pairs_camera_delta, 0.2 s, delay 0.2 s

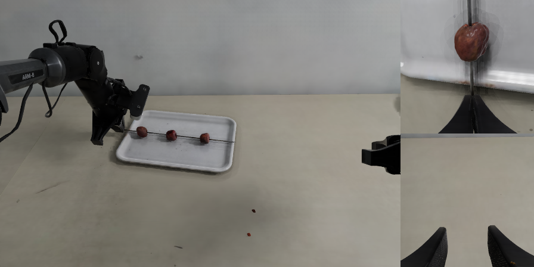R 305 23 466, -2 -8 100, 100 -3 2, 37. L -194 -15 703, 6 51 86, -16 86 -49, 2. Camera 459, -1 -77 -63

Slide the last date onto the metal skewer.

R: position x=+0 y=+0 z=+0 grip=+1 | L: position x=-3 y=+0 z=+0 rotation rx=+0.0 ry=-0.2 rz=+0.2 grip=-2
